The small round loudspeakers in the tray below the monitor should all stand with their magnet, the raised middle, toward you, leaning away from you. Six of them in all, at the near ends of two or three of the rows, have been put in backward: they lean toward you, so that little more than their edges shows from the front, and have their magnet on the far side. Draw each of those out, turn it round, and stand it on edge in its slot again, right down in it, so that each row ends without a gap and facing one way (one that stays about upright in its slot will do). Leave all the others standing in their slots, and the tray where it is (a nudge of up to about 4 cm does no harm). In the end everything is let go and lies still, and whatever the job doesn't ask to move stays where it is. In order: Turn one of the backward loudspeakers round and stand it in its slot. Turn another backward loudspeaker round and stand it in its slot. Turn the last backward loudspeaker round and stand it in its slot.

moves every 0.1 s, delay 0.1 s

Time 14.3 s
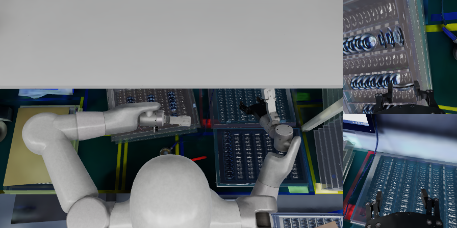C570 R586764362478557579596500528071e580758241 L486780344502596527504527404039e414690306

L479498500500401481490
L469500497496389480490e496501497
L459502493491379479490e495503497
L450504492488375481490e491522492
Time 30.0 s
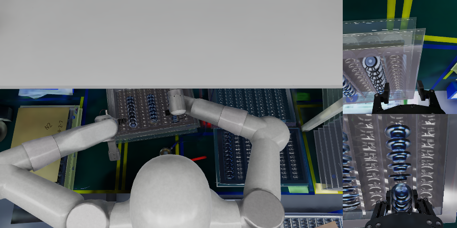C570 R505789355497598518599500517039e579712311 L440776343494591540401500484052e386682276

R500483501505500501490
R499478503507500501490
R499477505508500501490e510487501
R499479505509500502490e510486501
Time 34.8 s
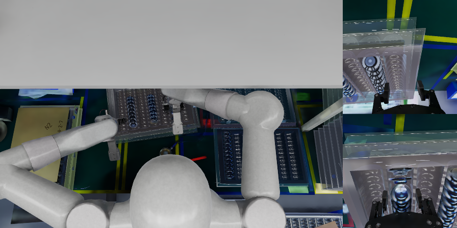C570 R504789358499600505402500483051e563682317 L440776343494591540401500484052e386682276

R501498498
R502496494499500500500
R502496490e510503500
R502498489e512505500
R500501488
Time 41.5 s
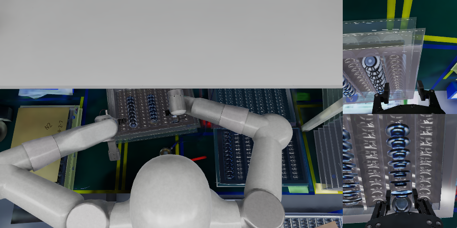C570 R505788354497598518599500517039e580709312 L440776343494591540401500484052e386682276

R501506499
R500503499500500500514
R500502499500500500514
R500502499500500500511
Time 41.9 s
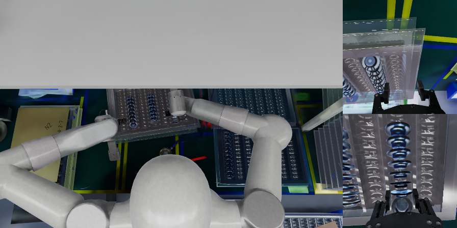C570 R505789354497598518599500517050e580709312 L440776343494591540401500484052e386682276

hold
hold
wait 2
R501498496
R501495494
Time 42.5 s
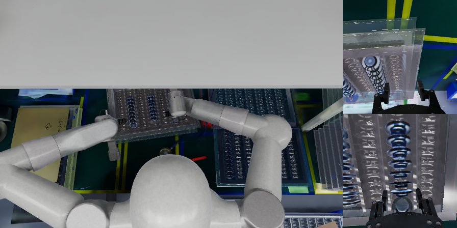C570 R505789353497598518599500517052e580709311 L440776343494591540401500484052e386682276

R502496491
R501497491501500500500
R501498492
R502499493
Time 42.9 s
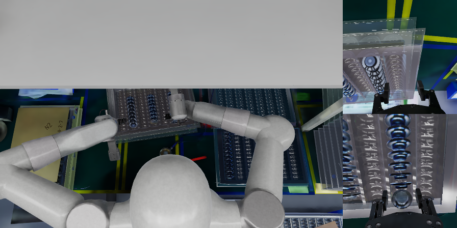C570 R505788350497598518599500517052e582709311 L440776343494591540401500484052e386682276

R502500495
R501501495
R501501495
R501501495
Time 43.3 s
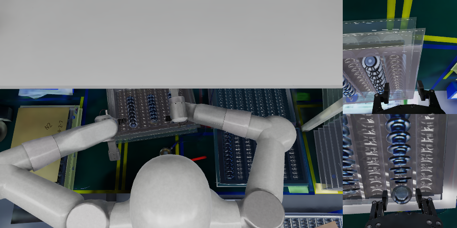C570 R506788347497598518599500517052e583710310 L440776343494591540401500484052e386682276

R502501495
R501501496
hold
hold
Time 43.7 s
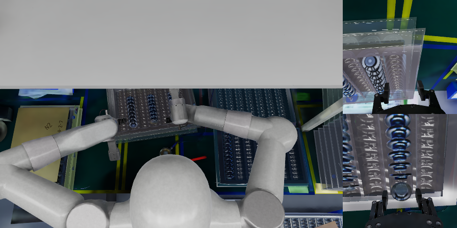C570 R506788346497598518599500517052e584710310 L440776343494591540401500484052e386682276

hold
R501503501
R500507501
R500506501500500500472
R499502500500500500472
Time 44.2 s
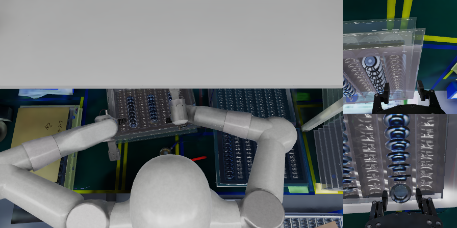C570 R507789346497598519599500517048e584710310 L440776343494591540401500484052e386682276

R499501499500500501480
R499501499500500501480
R501501500500500500485
R501501500500500499485
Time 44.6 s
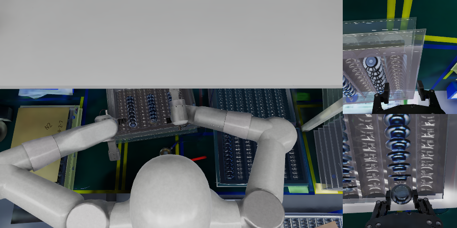C570 R506790346497598519599500517039e584710310 L440776343494591540401500484052e386682276

R501501500500500500485
R501495500
R501489501501500500490
R500482502502500500490
R498477503503500501490
R497478504504500501490
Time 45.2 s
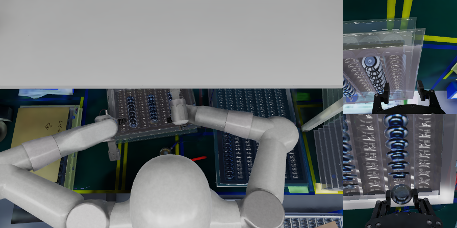C570 R507786346497598520599500517039e585709310 L440776343494591540401500484052e386682276

R497480504504500501490
R497487503503483497490e501482505
R498493502502466493490e499476506
R500495504503455489490
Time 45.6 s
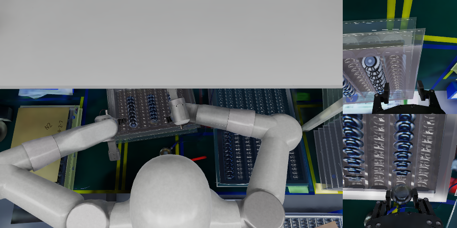C570 R506781346496597523591495541039e585704311 L440776343494591540401500484052e386682276

R500496504503450488490
R499496502503448487490
R499497500502448487490e490465507
R498498498501447487490e479429510
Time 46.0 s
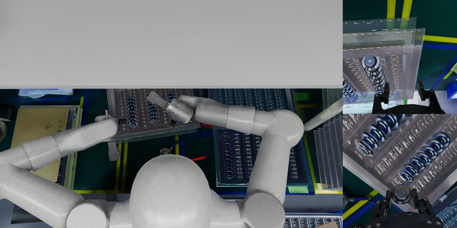C570 R505781347494597523542481589039e583696313 L440776343494591540401500484052e386682276

R503496501503436483490e466404507
R508495501504424478490e457400502
R516495499505414473490e455407496
R525495498505409468490e459422492
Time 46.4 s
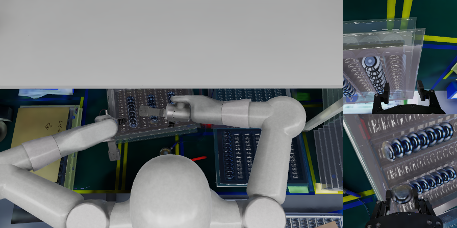C570 R498780348485595526488472595039e576679314 L440776343494591540401500484052e386682276

R532496497506410465490e467442491
R532497499507415466490e476461492
R526498500507422470490e484477494
R515498501505435477490e492489497
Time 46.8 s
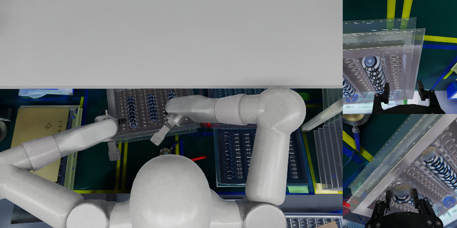C570 R505780347493597524405487527039e568664313 L440776343494591540401500484052e386682276

R505498500502449485490
R500498501501475494490
R500497502501495498490e503502501
R499498501e505504501
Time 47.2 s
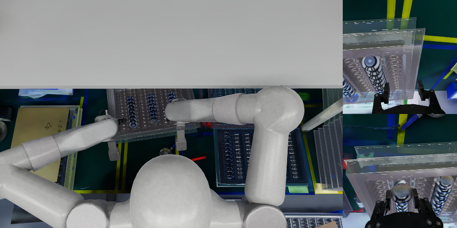C570 R507780347496597524401500483039e566662312 L440776343494591540401500484052e386682276

R497499499
R498499500
R498498500
R498499500
R499499500
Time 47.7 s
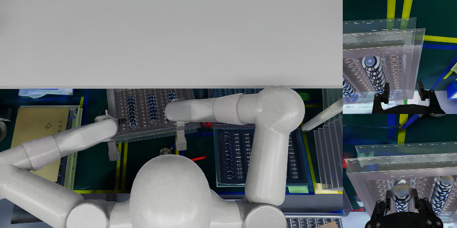C570 R506780347496597524401500483039e567663312 L440776343494591540401500484052e386682276

hold
hold
R501501491497501500490
R501503482494501499490
R501505478492501499490e513516504
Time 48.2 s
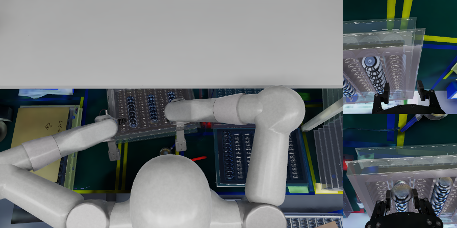C570 R507780344497598520401500484039e568664313 L440776343494591540401500484052e386682276

R501507477492500499490e516520505
R501511482491501500490
R500511489492500500490
R500512497493500500490
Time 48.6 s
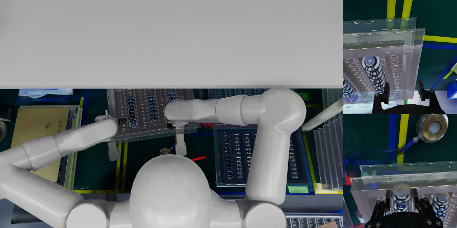C570 R507783337499600509401500484039e570670314 L440776343494591540401500484052e386682276

R500515498492500499490e500522505
R500515499495501499490e502522505
R499513498
R500508498
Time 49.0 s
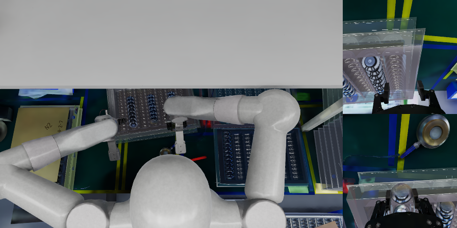C570 R507788337500600502401500484039e570675315 L440776343494591540401500484052e386682276

R501506499
R501505499500500500514
R501504499500500500513
R500504499500500500511
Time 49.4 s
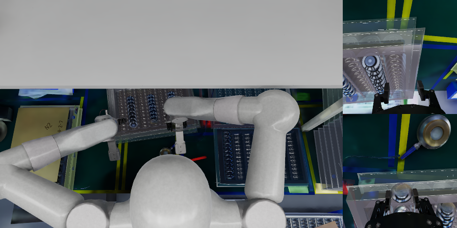C570 R507788337500600502401500484048e570676316 L440776343494591540401500484052e386682276

R500503498
R501502499e503504500
Re504504500
hold
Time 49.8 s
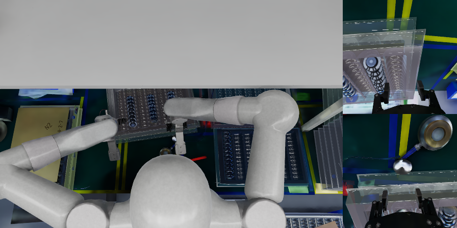C570 R507789336500600502401500484052e571676316 L440776343494591540401500484052e386682276

R501491501505500501500
R502483502510500502500
R509479504514500502500
R516478506517500502500
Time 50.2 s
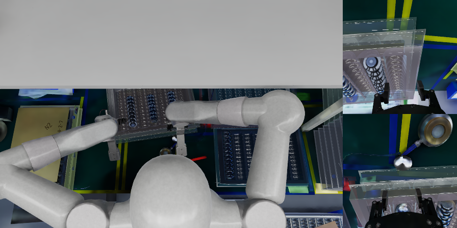C570 R508785337498599512401500484052e574674314 L440776343494591540401500484052e386682276

R522484506515500502500
R522489506510500502500e528497490
R519493505507500501500e525503492
R514495504506501501500
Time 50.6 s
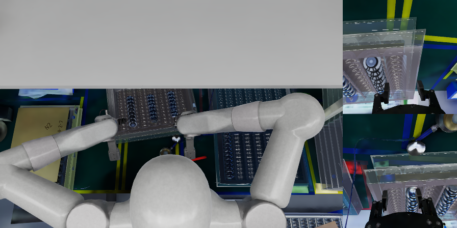C570 R516779341495595531401500484052e583669311 L440776343494591540401500484052e386682276

R508498501503500500500
R507497501502500500500
R507496502503500500500
R507496502e513506496
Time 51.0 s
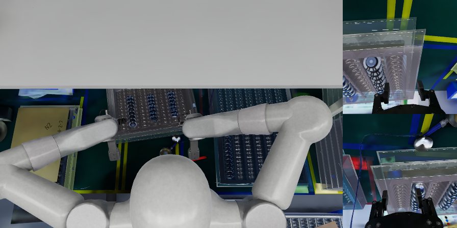C570 R519778342494593536401500484052e588669309 L440776343494591540401500484052e386682276

R506497502502500500500e514508496
R505498500
R505498500501500501500
R505497502502500501500
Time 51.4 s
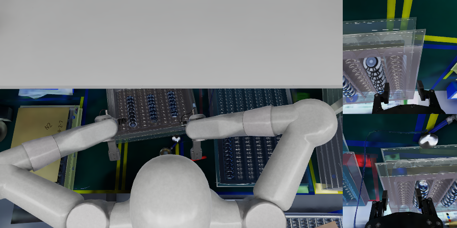C570 R522777342493592539401500484052e592670308 L440776343494591540401500484052e386682276

R505497501
R503498501
hold
hold
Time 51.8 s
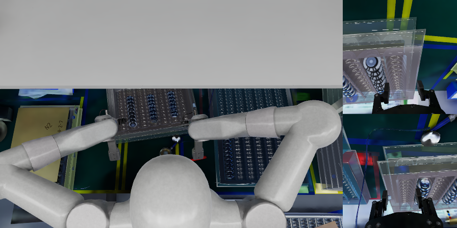C570 R523776343493592540401499484052e594671307 L440776343494591540401500484052e386682276

hold
R501500500500516506500
R500500500499531513500
R499501497497541519500
R500502497496548522500
R500503497496549522500e518544493
